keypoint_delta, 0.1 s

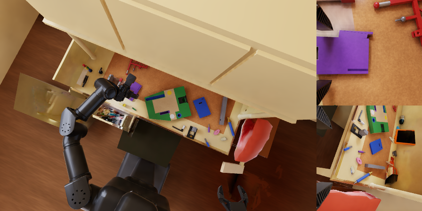R 395 906 -327, 0 57 82, 100 2 -2, 94. L -187 1117 229, 14 97 21, 85 0 -53, 90. Camera 1126, 0 99 12, 100 0 0

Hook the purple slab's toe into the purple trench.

L501505500504500496496500501
